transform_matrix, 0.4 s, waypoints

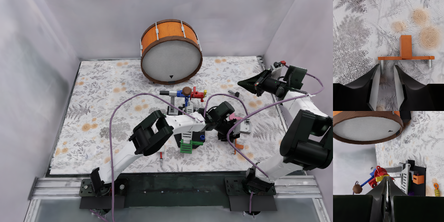R 402 -297 201, 71 63 -32, -10 -36 -93, 0. L 213 -274 19, -21 -79 -58, -96 26 -1, 23. Camera -126 23 853, 51 2 -86, 0 -100 -2
right matrix: 0.701 -0.098 0.706 0.402 -0.686 -0.365 0.630 -0.297 0.195 -0.926 -0.323 0.201; gripper: 0.000
left matrix: -0.165 -0.965 -0.205 0.213 -0.560 0.263 -0.786 -0.274 0.812 -0.015 -0.584 0.019; gripper: 0.023

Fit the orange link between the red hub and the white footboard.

right matrix: 0.701 -0.100 0.706 0.402 -0.686 -0.363 0.630 -0.297 0.193 -0.926 -0.323 0.201
left matrix: -0.159 -0.971 -0.178 0.218 -0.558 0.237 -0.795 -0.277 0.814 -0.027 -0.580 0.020; gripper: 0.024
